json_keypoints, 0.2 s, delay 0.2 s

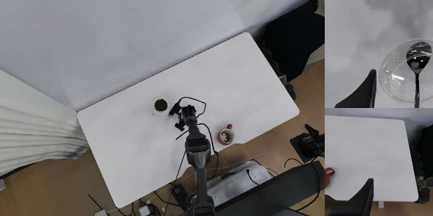R 97 -313 369, 78 -3 -62, 1 -100 6, 100. L 408 154 46, 0 -1 -100, 48 -88 0, 90. Camera 244 365 1425, 20 -9 -98, -46 -89 -1
{"right": {"points": [3.1, -309.8, 443.6, 96.3, -253.3, 365.4, 97.4, -372.9, 372.2]}, "left": {"points": [408.6, 154.6, 165.5, 434.7, 105.7, 45.7, 381.7, 202.2, 45.3]}}

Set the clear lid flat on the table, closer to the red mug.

{"left": {"points": [430.0, 102.0, 145.2, 452.4, 79.1, 24.5, 402.8, 127.7, 26.0]}}
